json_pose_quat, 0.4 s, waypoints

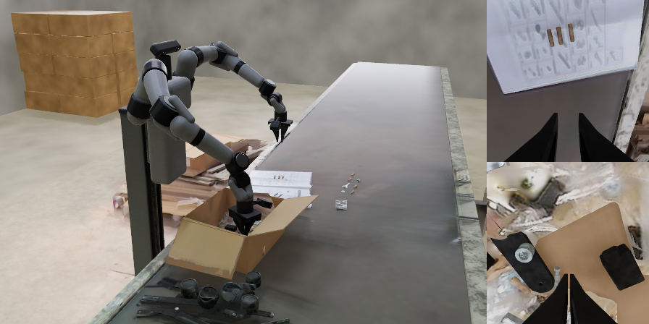R 418 -285 46, 0 0 -100, 86 -51 0, 2. L 350 392 176, 0 0 -100, -100 -2 0, 18. Camera 903 -1660 839, -32 89 -34, 94 34 0
{"right": {"position": [0.418, -0.285, 0.046], "rotation": [0.002, -0.870, -0.493, -0.001], "gripper": 0.002}, "left": {"position": [0.350, 0.392, 0.176], "rotation": [0.001, 0.713, -0.701, -0.001], "gripper": 0.018}}

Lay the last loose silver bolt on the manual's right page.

{"right": {"position": [0.416, -0.272, 0.027], "rotation": [0.002, -0.869, -0.494, -0.001], "gripper": 0.019}, "left": {"rotation": [0.000, 0.714, -0.700, -0.001], "gripper": 0.019}}
